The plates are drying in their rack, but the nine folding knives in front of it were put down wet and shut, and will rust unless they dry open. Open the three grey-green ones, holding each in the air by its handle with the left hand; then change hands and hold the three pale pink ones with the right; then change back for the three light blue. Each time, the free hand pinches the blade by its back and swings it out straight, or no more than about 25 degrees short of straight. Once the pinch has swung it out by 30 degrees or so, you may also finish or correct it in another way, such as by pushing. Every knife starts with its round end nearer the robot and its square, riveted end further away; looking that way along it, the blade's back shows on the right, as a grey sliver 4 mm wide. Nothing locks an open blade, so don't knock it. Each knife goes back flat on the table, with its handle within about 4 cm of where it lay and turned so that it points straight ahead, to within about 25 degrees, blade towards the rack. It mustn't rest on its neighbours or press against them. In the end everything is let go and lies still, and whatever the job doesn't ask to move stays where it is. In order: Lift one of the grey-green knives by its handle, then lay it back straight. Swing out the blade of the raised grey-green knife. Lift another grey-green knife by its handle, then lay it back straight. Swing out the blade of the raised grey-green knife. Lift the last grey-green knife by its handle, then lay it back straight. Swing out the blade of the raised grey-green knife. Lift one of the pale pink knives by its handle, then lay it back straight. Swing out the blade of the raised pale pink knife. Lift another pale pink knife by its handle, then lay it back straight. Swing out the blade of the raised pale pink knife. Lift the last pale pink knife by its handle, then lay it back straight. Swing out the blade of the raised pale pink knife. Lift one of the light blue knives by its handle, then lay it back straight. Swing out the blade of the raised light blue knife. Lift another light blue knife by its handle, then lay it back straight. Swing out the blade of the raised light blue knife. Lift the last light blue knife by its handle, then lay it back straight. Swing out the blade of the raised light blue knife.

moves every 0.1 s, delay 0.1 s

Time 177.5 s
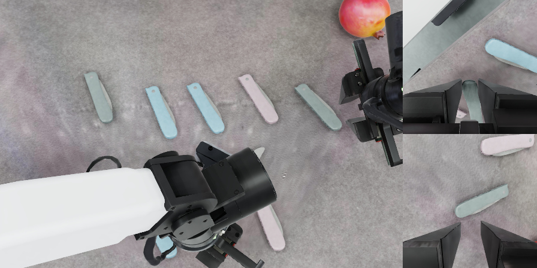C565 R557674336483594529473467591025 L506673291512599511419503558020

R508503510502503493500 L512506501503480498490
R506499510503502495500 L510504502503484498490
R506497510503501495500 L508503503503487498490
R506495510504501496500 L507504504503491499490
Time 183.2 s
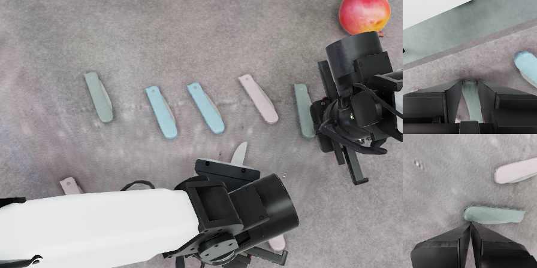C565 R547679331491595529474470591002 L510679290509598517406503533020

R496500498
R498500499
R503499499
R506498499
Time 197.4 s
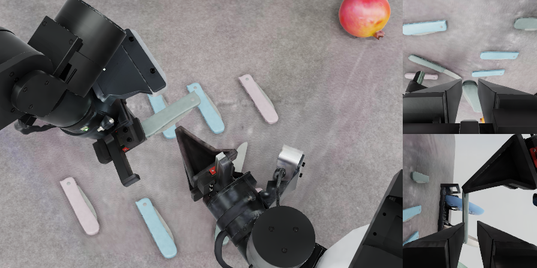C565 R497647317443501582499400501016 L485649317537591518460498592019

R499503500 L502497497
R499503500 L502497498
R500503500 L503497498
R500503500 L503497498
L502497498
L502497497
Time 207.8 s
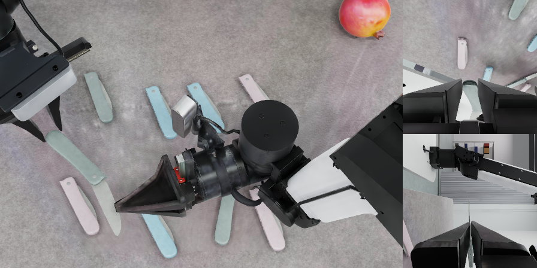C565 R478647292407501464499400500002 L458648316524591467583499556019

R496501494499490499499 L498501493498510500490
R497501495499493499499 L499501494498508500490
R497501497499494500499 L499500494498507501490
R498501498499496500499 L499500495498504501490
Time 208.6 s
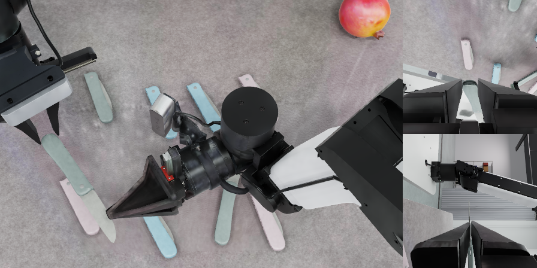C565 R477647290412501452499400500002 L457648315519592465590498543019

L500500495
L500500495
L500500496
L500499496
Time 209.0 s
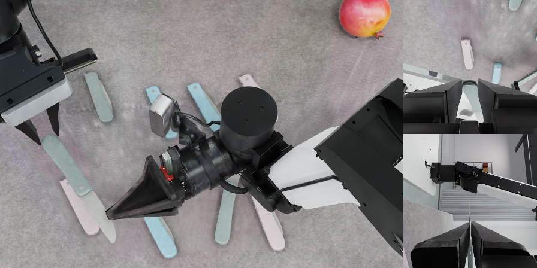C565 R477647290413501451499400501002 L457648315518591464590499543019

L500499497
L500499497
L500499497
L500499497
L500499497
L500499498
L500499498
L500499498
hold
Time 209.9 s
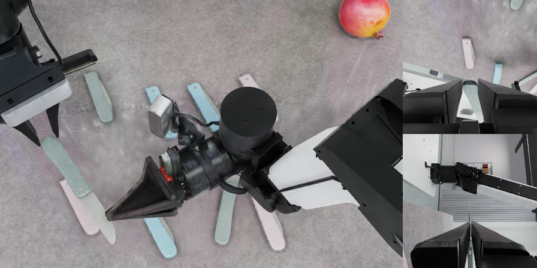C565 R476647290413501451499400501002 L457648314518591463590499543019

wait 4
R500500500500500500525
R500500500500500500525
R500499500500500500516
R500498500 L500502503
R500498500 L500502504
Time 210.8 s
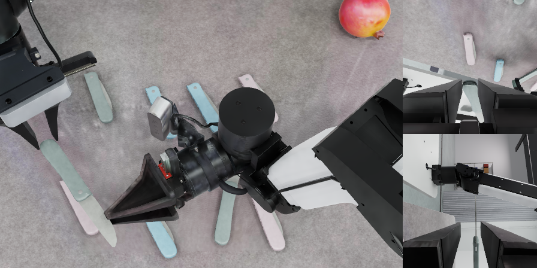C565 R476648290413501451497400503024 L457647313519590461590500543019

R500497501 L500501503
R500497500502500502500 L500501503
R506497503502500502500 L499501503
R511497507503501502500 L499502503
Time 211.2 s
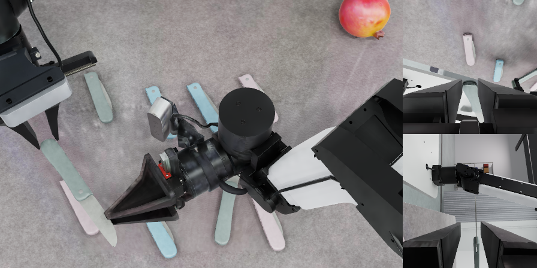C565 R477648290413501451496400504024 L457647313519590461590500543019

R514497508503505502500 L499502503
R514496506503508502500 L499501503
R521495511504515503500 L503501504502495500490
R529495517504520503500 L507502504501491500490
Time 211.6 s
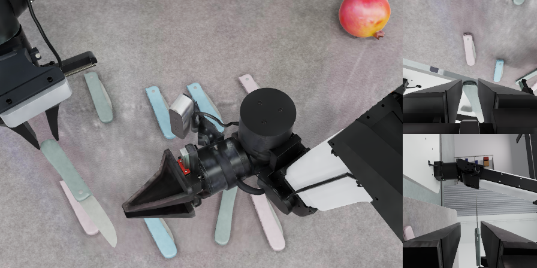C565 R482649292409502458496400505024 L457648313519590461590500544019

R533494521505520502500 L513502505501486500490
R533493520505518502500 L517502506502484500490
R528494516505514502500 L517501506502485500490
R528495515504514502500 L519502507502485500490
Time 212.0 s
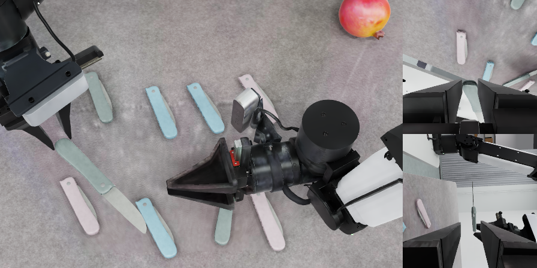C565 R495649300402502482497400505024 L462648314524590465581501558019

R531494516505515502500 L522503508501484500490
R529494515505514502500 L521503508502485499490
R530493515505514501500 L521504508502484499490
R532493516504515501500 L523504509502483499490
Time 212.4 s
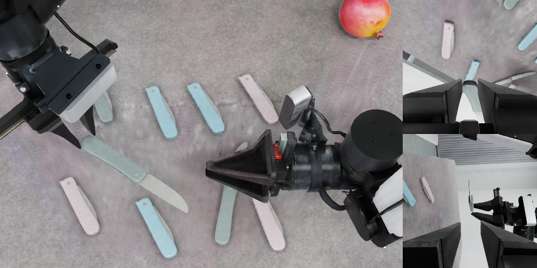C565 R506648306400502502498400505024 L469649315529591470569502572019

R529495515504513501500 L522503508502485499490
R530495514504513501500 L522503509502484499490
R533494515504515500500 L523504509502483499490
R530494514505514500500 L523503509502484498490
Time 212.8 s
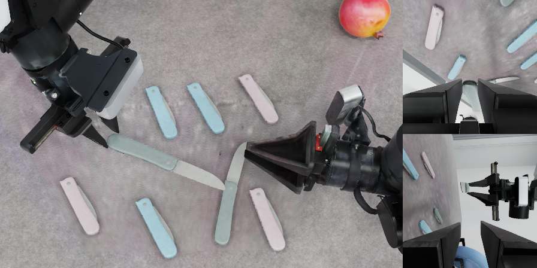C565 R519648312402502521499400505024 L477651316534591476554502584019

R529495514504514500500 L523503509502484498490
R532494515504515500500 L524503510502483498490
R530494514505514500500 L523503510502485498490
R530494514504514499500 L523503511503484498490
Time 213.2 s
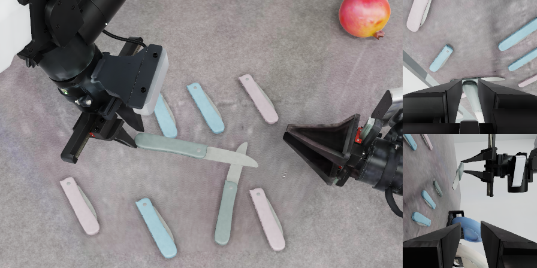C565 R531647318408502540500400505024 L484653317538591482536503593019

R533494515504515499500 L523504511503483499490
R530495514504514499500 L521504511503485499490
R530496514504514499500 L522504512503484499490
R533495514504515499500 L523505513503483499490
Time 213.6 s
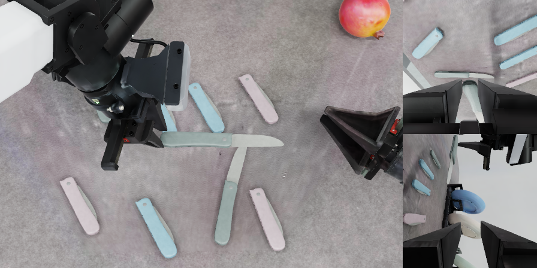C565 R543647324418502557501400505024 L492655318541591489518503598019

R531494513503514499500 L522506512503484499490
R531494514503514499500 L522506512503484499490
R533494515503515499500 L523506513504483499490
R531494514503514498500 L522505512504484498490
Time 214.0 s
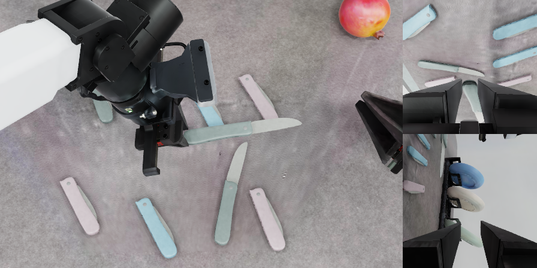C565 R555647329430502571502400504024 L499658319541591497499503600019

R531494515503516498500 L525505513504481498490
R534494516503519498500 L529507515503478498490
R532494515503520498500 L532508515503477498490
R527494512503519498500 L532507515504476498490
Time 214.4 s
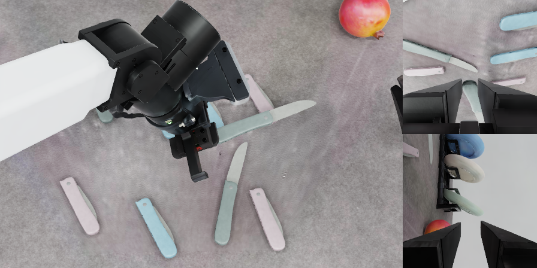C565 R567646335448502585503400504024 L508661321540592507476503597019

R519494508503515498500 L532507515504475498490
R514494505503512498500 L532507515504475498490
R508493503503507498500 L531508516503475498490
R504493502503504498500 L531508516504475497490
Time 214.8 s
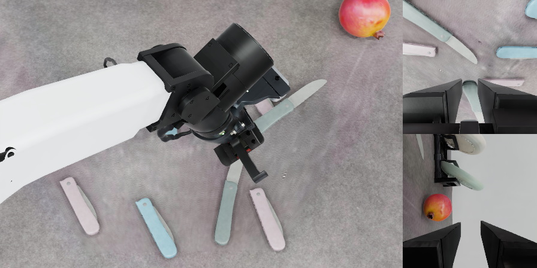C565 R575647338465503594503400504024 L519665323535592518450502587019

R501494501503501498500 L531508515504475497490
R500495500503500498500 L531508514504475498490
R500494500503500498500 L529508513503475498490
R500493500503500498500 L527510513503475499490
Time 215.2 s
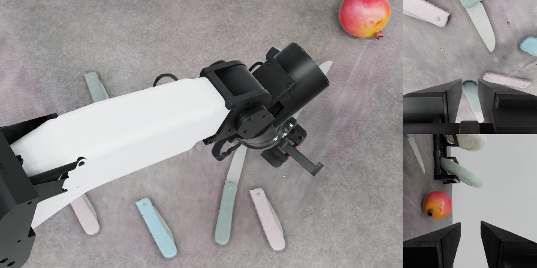C565 R575647338466503594503400504024 L531669325529591528427502569019

R500493500503500498500 L524510512503475499490
R500494500503500498500 L520509511503476499490
R500494500503500498500 L511505509504484499490
R500494500503500498500 L508503509504485499490
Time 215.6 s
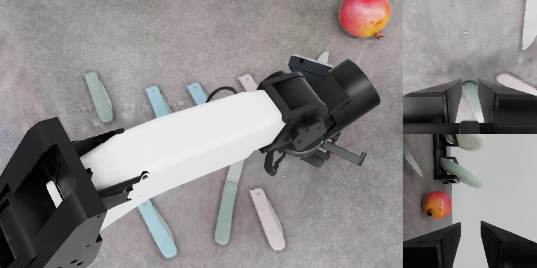C565 R575646338466503594503400504024 L539673327520592535412501547019

R500494500503500498500 L511502511504482499490
R500494500503500498500 L510504509504484500490
R500494500503500498500 L505505506503487501490
R500494500503500498500 L502505507503491500490
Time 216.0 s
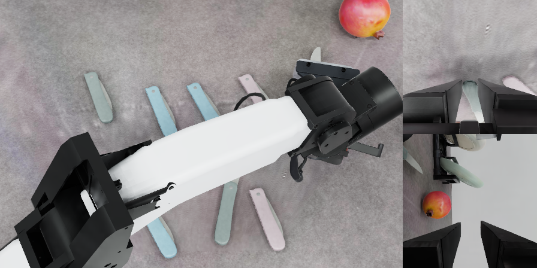C565 R575646338466503594502400504024 L543675328513591538405501531019

R500496500 L501506509504494500490
R500498500 L502507509504497500490
L502508508504498499490
L501505508504498499490
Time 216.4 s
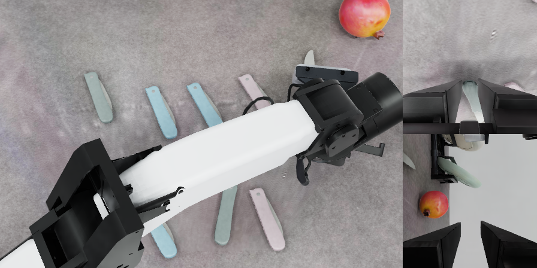C565 R575645338466502594501400502024 L543677328510592538403500526019

L503501509505498498490
L504500508505499498490
L504500508504499498490
L504500508504499498490
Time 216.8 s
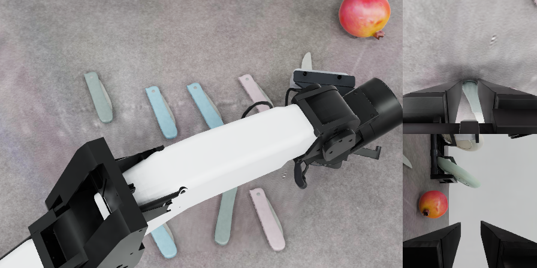C565 R575645338466501594501400502024 L543679328510591539403500525019

L503500507503499499490
L503500507503499499490
L503500507503499499490
L502501507503499499490
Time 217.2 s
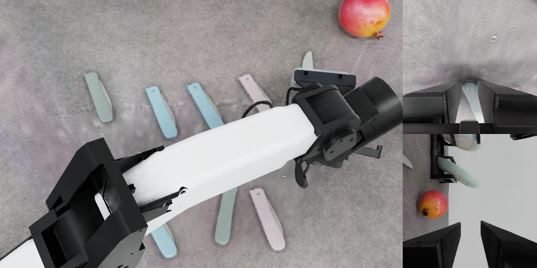C565 R575645338466501594501400502024 L543679328510591539403500525019

L502501507504499499490
L502501507504499499490
L503500507503499499490
L503499507503499499490
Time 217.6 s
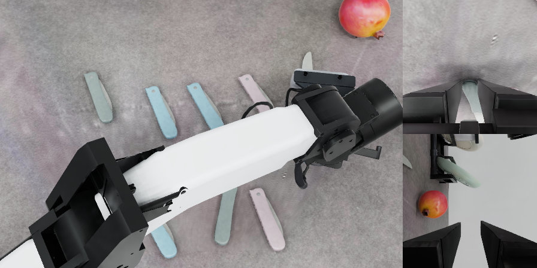C565 R575645338466501594501400502024 L543679328510591539403500525019

L502500507503499499490
L502501507504499499490
L502501507504499499490
L503499507504499498490
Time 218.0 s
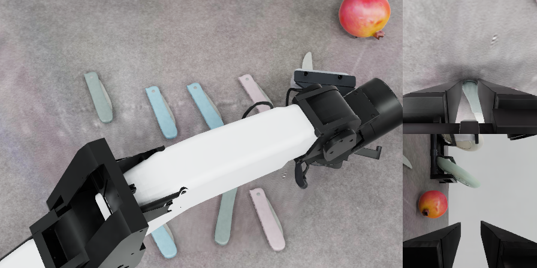C565 R575645338466501594501400502024 L543679328510591539403500525019

L503499507504499499490
L503500507503499499490
L502500507503499499490
L502501507503499499490
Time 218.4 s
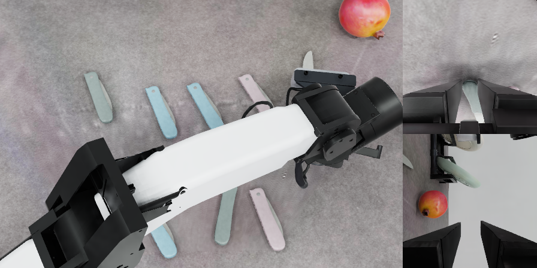C565 R575645338466501594501400502024 L543679328510591539403500525019

L502501507503499499490
L503500507504499499490
L503500508504499499490
L503500508504499499490
L502500507504499499490
L502500507504499499490
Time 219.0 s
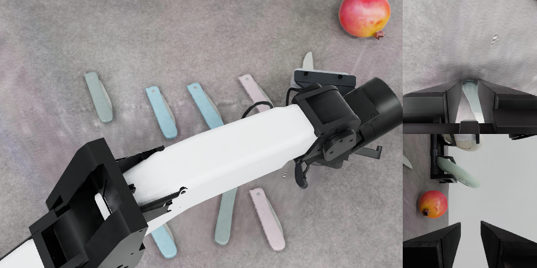C565 R575645338466501594501400502024 L543679328510591539403500525019

L503500508504499499490
L503500508503499499490
L502500507503499499490
L501500507503499499490
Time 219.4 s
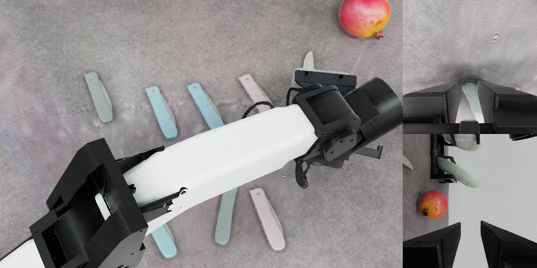C565 R575645338466501594501400502024 L543679328510591539403500525019

L502500507504499499490
L502500507504499499490
L502500507503499499518
L502500507503499499518
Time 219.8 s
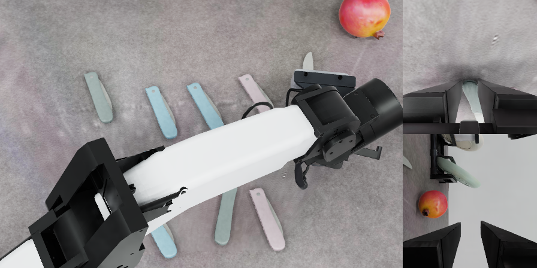C565 R575645338466501594501400502024 L543679328510591539403500525020

L502500507503499499513
L502500508504499499500
L502500508504499499500
L503499508504499499500
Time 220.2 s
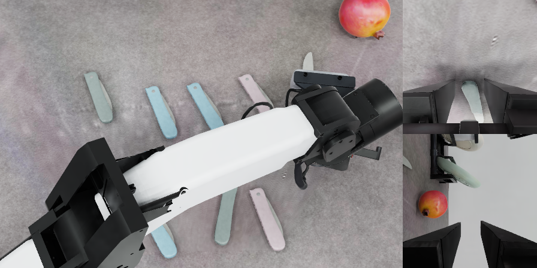C565 R575645338466501594501400502024 L543679328510592539403500525035

L503499508504499499500
L502493508504499499500
L501488508503499499500
L496486508502497500500
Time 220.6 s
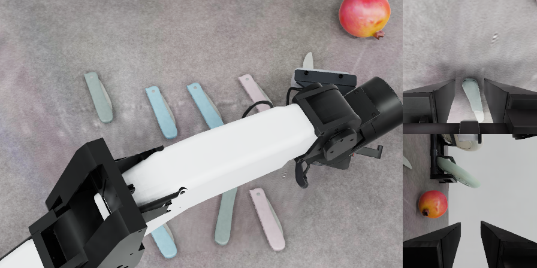C565 R575645338466501594501400502024 L543678328511591539403500525035

L491487508501495500500
L478491508500493500500
L469490510500492500500
L477489512501493498500
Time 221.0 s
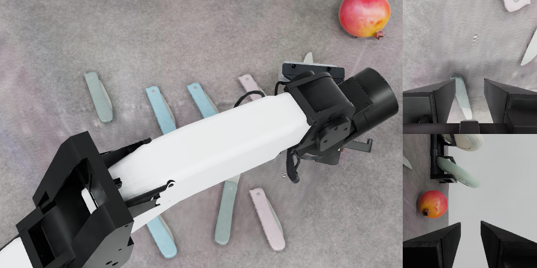C565 R575645338466501594501400502024 L536675327505593536402498520035

L478492513502494497500
L473496510501495498500
L468494512501494498500
L480493513503495497500
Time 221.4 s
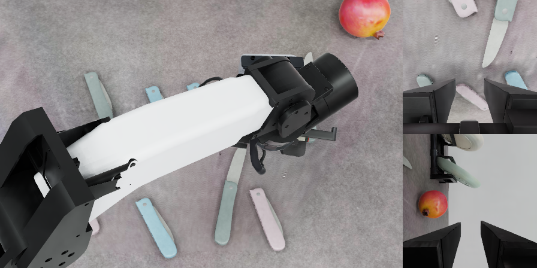C565 R575645338466501594501400502024 L524673328502595532401498513035

L481495512503496497500
L475497510501495498500
L467496513501494499500
L479495513503496498500
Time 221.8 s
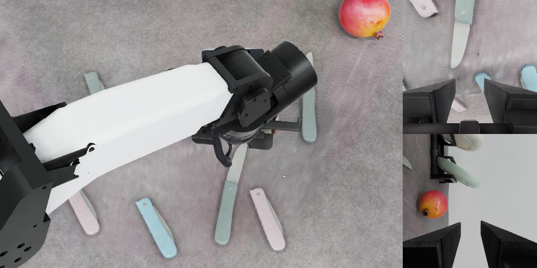C565 R575645338466501594501400502024 L512673329500596529400498507035

L480496511503497498500
L474498511502496498500
L466497513501494499500
L478497513502496499500
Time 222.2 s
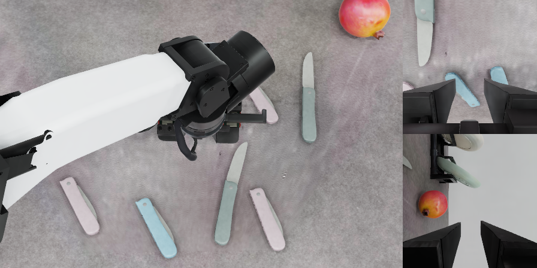C565 R575645338466501594501400502024 L501673330499597526400498501035

L480498511502497499500
L473499510502497499500
L465499513502495499500
L477497513503496499500
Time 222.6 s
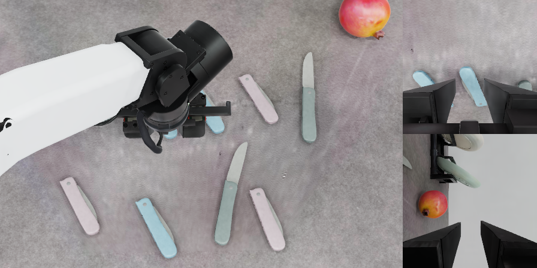C565 R575645338466501594501400502024 L489673331497597522400498495035

L480499511502497499500
L478500510501496499500
L475500512501495499500
L485498511503497499500
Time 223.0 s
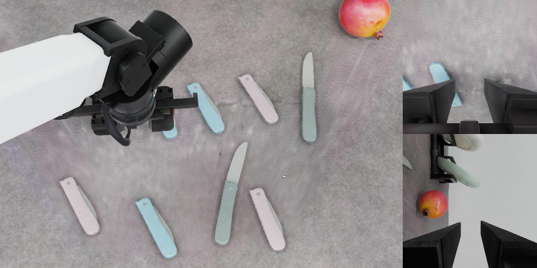C565 R575645338466501594501400502024 L479674332496598519401498489035

L489499510503498499500
L490499510503498499500
L488499510502497500500
L490499510503498500500
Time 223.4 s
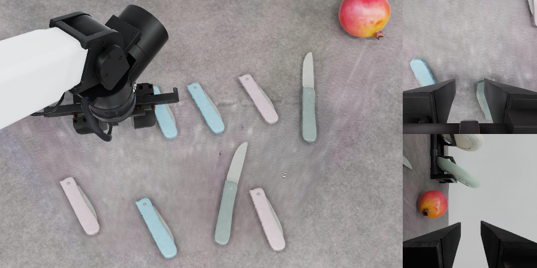C565 R575645338466501594501400502024 L474674332496599516401499485035

L493499509503498500500
L494499509503498500500
L494499509503498500500
L492500509503498500500
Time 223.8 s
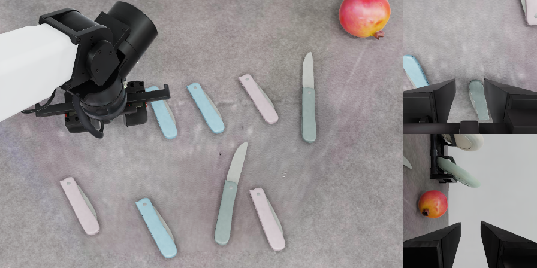C565 R575645338466501594501400502024 L471675333496599515401499483035

L494500508503498500500
L497499508503499500500
L499499509504499500500
L498499509504499500500
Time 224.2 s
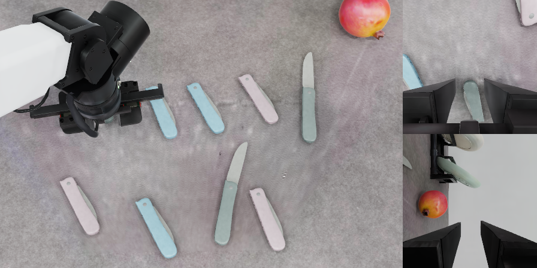C565 R575645338466501594501400502024 L469675333496599513402499481035

L499499509504500500500
L499498509504500500500
L500498509504500500500
L500498509504500500500
L500498509504500500500
L499498509504500501500
L499499509504500501500
L499499508504500501500
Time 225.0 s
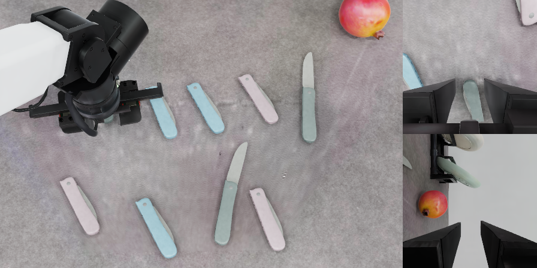C565 R575645338466501594501400502024 L469675333497599513402499481035

L499499508504500501500
L499499508504500501500
L499499508504500501500
L499499508504500501500
L499499508504500501500
L499499507504500501500
L499499505
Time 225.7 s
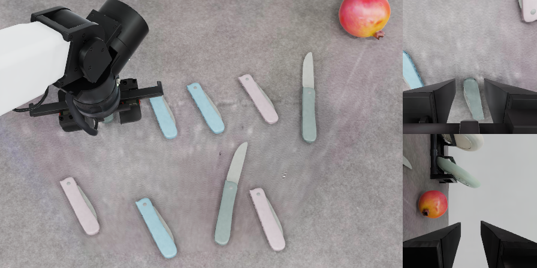C565 R575645338466501594501400502024 L469675334496599515402499481035

L500499503
L500499502
L500499502
L500499502
L500499502
L500499502
L500499502
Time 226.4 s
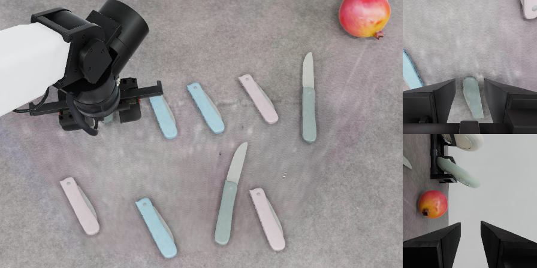C565 R575645338466501594501400502024 L469676334496599516402499481035

L500499502
hold
L500502502
L500505502
L500505501
L500507501
